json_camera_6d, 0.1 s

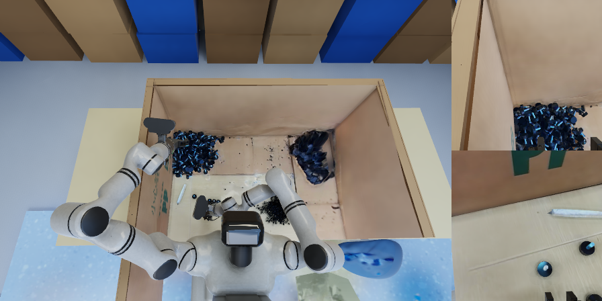R -103 306 1148, -38 28 88, 22 -90 37, 21. L -198 -43 939, 5 -22 97, 99 11 -3, 62. Camera 1237, 2 -37 -93
{"right": {"position": [-0.103, 0.306, 1.148], "rotation": [-0.899, -0.334, -0.284, 0.216, -0.902, 0.375], "gripper": 0.021}, "left": {"position": [-0.198, -0.043, 0.939], "rotation": [0.098, -0.970, -0.223, 0.994, 0.107, -0.028], "gripper": 0.062}}

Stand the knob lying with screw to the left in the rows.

{"right": {"position": [-0.110, 0.309, 1.146], "rotation": [-0.900, -0.265, -0.347, 0.131, -0.922, 0.363], "gripper": 0.021}, "left": {"position": [-0.198, -0.043, 0.939], "rotation": [0.098, -0.970, -0.222, 0.994, 0.107, -0.027], "gripper": 0.062}}
